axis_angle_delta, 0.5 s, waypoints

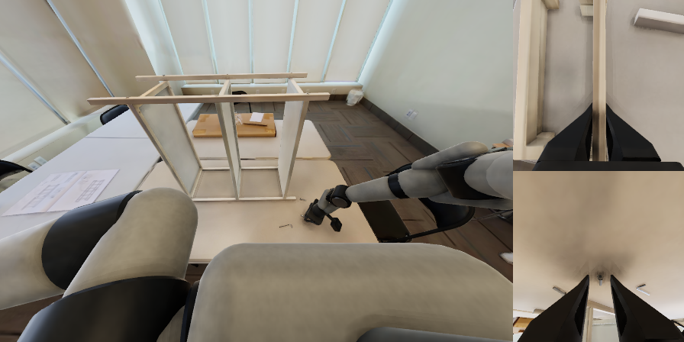R 393 -185 26, 17 21 -96, -80 60 -1, 33. L 329 563 17, 50 10 -86, 20 -98 1, 16. Base. Camera 65 60 678, 70 1 -71, 0 -100 0

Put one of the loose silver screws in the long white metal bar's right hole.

right position: -0.1 0.3 -0.4; rotation: 0.62 0.54 0.57 0.6; gripper: 3.3
left position: 0.0 0.0 0.0; rotation: -0.23 -0.97 0.08 0.1; gripper: 0.0
base: 0.0 0.0 -0.1
